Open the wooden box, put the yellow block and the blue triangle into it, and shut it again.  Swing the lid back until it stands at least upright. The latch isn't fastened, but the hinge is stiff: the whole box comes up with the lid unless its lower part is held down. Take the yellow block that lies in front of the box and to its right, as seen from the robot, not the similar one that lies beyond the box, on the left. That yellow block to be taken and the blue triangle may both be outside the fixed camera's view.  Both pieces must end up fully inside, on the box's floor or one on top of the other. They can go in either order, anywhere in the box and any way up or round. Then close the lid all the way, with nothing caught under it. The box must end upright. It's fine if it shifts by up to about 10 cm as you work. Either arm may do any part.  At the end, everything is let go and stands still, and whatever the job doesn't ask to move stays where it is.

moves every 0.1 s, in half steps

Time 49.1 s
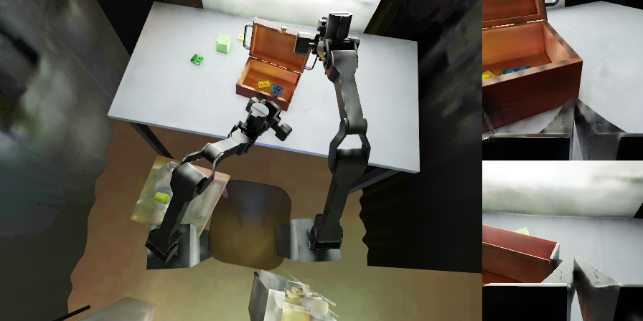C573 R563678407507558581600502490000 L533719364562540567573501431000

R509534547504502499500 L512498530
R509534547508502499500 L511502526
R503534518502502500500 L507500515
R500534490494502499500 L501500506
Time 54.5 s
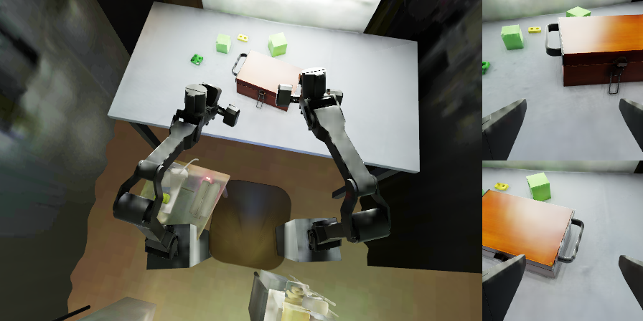C573 R547683362507565575599500490086 L480698364540552576589500453086

hold
hold
hold
hold
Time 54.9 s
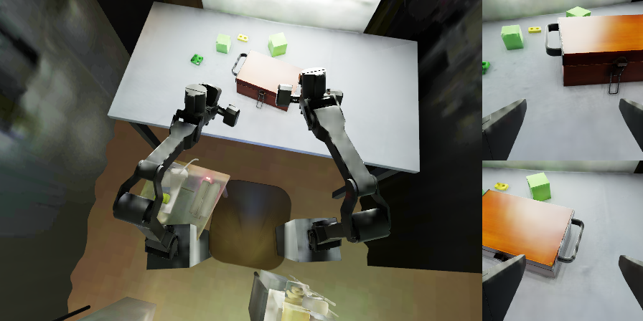C573 R547683362507565575599500490086 L480698364540552576589500453086

hold
hold
hold
hold
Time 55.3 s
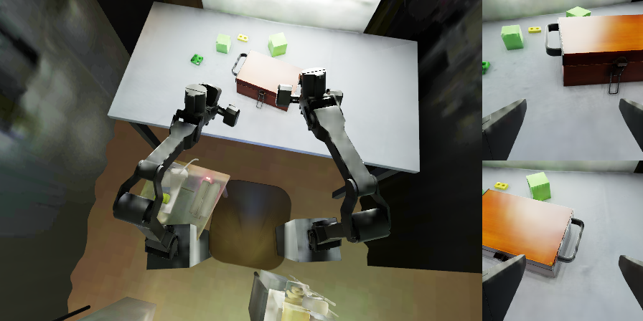C573 R548683361507565575599500490086 L480698364540552576589500453086

hold
hold
hold
hold
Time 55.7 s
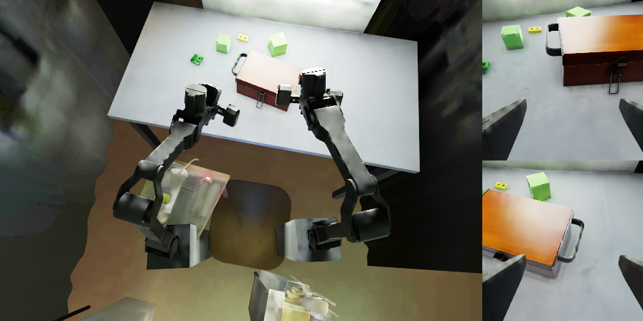C573 R548683362507565575599500490086 L480698364540552576589500453086

done
